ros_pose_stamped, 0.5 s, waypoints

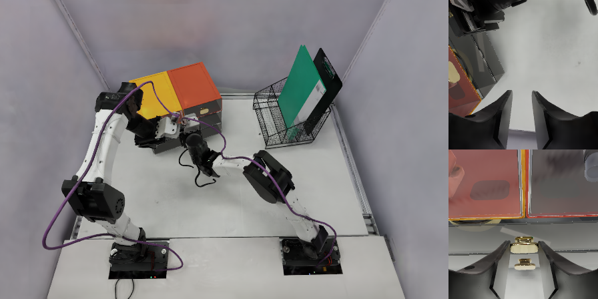R 457 150 133, 94 34 -10, 34 -94 -1, 35. L 317 235 249, 12 -43 -89, -99 2 -14, 23. Camera -162 9 970, 53 -1 -85, -2 -100 0
right_pose: {position: {x: 0.4569, y: 0.1497, z: 0.1327}, orientation: {x: -0.732, y: -0.125, z: -0.659, w: 0.119}}
right_gripper: {position: 0.0349}
left_pose: {position: {x: 0.3172, y: 0.2348, z: 0.2493}, orientation: {x: 0.670, y: -0.706, z: 0.204, w: 0.107}}
left_gripper: {position: 0.0229}

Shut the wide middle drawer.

right_pose: {position: {x: 0.4645, y: 0.1523, z: 0.1254}, orientation: {x: -0.730, y: -0.134, z: -0.660, w: 0.118}}
right_gripper: {position: 0.0721}
left_pose: {position: {x: 0.3172, y: 0.2348, z: 0.2493}, orientation: {x: 0.670, y: -0.705, z: 0.207, w: 0.104}}
left_gripper: {position: 0.0233}
